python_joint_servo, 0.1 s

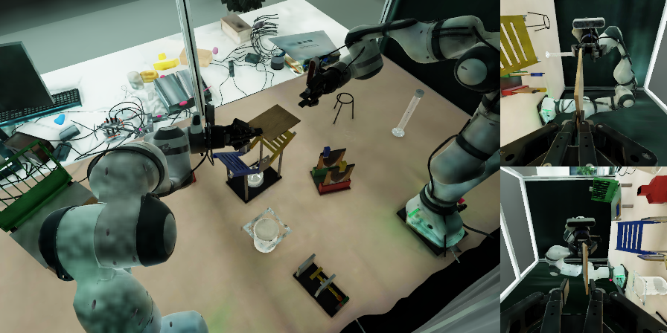R joints -11 8 17 -124 83 86 -42, 463 -199 410, -22 98 0, 0 0 -100, 35. L joints -12 10 -19 -120 -93 104 39, 411 15 405, -31 -95 -5, -1 -5 100, 5. Camera -189 381 1154, 52 -29 -80, -49 -87 0
right.servo_j([-0.191, 0.136, 0.297, -2.158, 1.449, 1.493, -0.735])
right.gripper.move(0.035)
left.servo_j([-0.206, 0.169, -0.330, -2.088, -1.619, 1.821, 0.688])
left.gripper.move(0.005)

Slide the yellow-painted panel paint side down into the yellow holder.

right.gripper.move(0.036)
left.servo_j([-0.202, 0.213, -0.330, -2.057, -1.631, 1.782, 0.711])
left.gripper.move(0.000)
